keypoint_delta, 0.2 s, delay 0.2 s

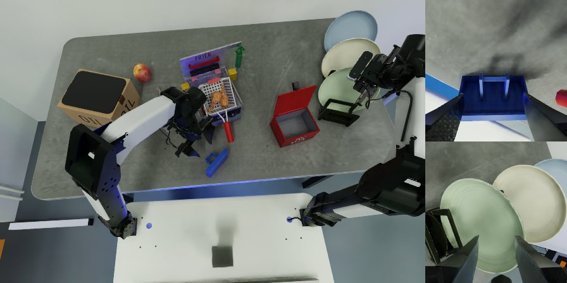R 449 567 449, 7 77 63, 47 -58 67, 34. L -41 713 270, 32 92 -24, 63 -2 78, 57. Camera 801, -1 92 38, 100 2 0

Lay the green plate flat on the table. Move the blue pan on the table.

R517497530547499494520498494 L501499502495502494501500501
